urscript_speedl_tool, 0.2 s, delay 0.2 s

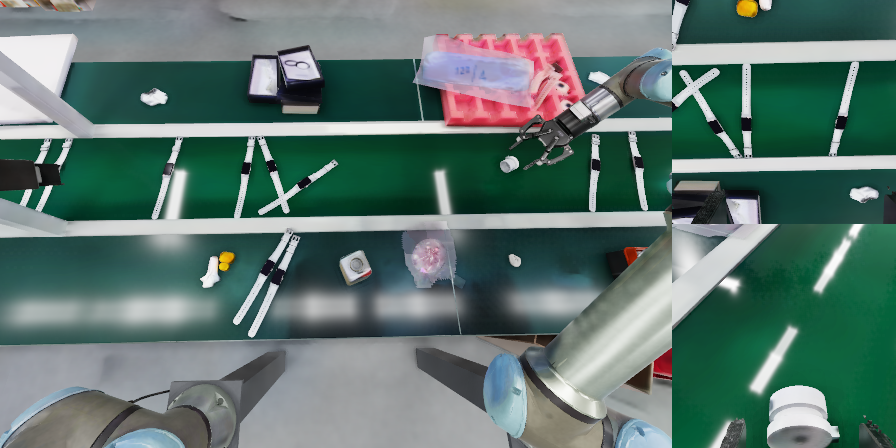R 534 668 428, -63 71 -32, -46 0 89, 65. L -359 269 148, -1 87 49, -100 -1 -1, 88. Camera 707, 0 95 32, 100 0 0

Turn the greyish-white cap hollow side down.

speedl(in_tool([-0.003, 0.003, 0.038, 0.00, 0.00, 0.00]), a=5) # right
rq_move(64) # right
speedl(in_tool([0.000, 0.000, 0.000, 0.00, 0.00, 0.00]), a=5) # left
rq_move(0) # left
